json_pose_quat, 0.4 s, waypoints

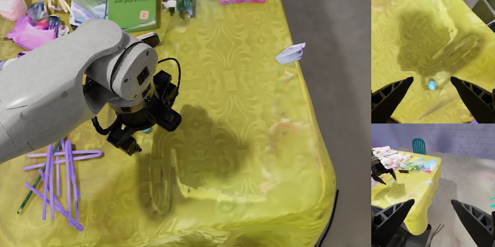R 253 -413 270, 75 30 -60, 37 -93 0, 82. L 396 41 45, -5 -12 -99, -74 67 -5, 82. Camera 104 12 792, 36 -4 -93, -12 -99 0
{"right": {"position": [0.253, -0.413, 0.270], "rotation": [0.085, -0.878, -0.167, -0.441], "gripper": 0.082}, "left": {"position": [0.396, 0.041, 0.045], "rotation": [0.045, 0.403, -0.913, 0.047], "gripper": 0.082}}

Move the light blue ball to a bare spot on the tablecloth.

{"left": {"position": [0.416, 0.053, 0.043], "rotation": [0.002, 0.343, -0.939, 0.001]}}
